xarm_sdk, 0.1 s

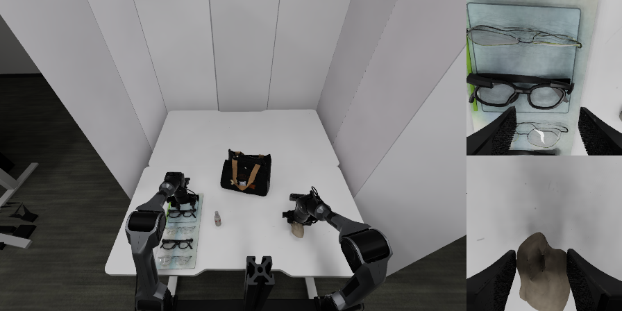R 312 -235 79, 14 -3 -99, -14 -99 1, 51. L 383 277 86, -1 -3 -100, 6 -100 3, 62. Camera -126 27 973, 69 2 -72, 1 -100 -2
right.set_servo_cartesian([311.6, -235.4, 78.5, 179.5, -8.4, -8.1])
right.set_gripper_position(432)
left.set_servo_cartesian([383.0, 276.8, 86.0, 178.4, 0.5, 3.6])
left.set_gripper_position(525)

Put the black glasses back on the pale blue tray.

right.set_servo_cartesian([311.5, -235.4, 78.4, 179.5, -8.3, -8.1])
right.set_gripper_position(344)
left.set_servo_cartesian([383.3, 278.0, 91.6, 178.7, 0.9, 38.4])
left.set_gripper_position(531)
